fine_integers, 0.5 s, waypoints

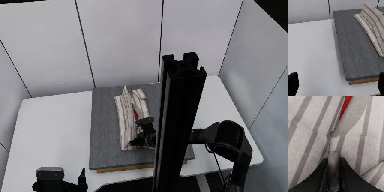R 299 -9 126, 61 24 -76, 21 -97 -13, 12. L 111 269 285, 87 -16 -46, -19 -98 -2, 99. Camera -258 74 1049, 65 -11 -75, -17 -99 0
29947,-926,12592,-27613,-2320,-9896,1172,11130,26936,28547,26056,-2718,15797,9920

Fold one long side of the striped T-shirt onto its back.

29853,-1417,12043,-27839,-2272,-9829,0,11130,26934,28550,26054,-2718,15798,9920
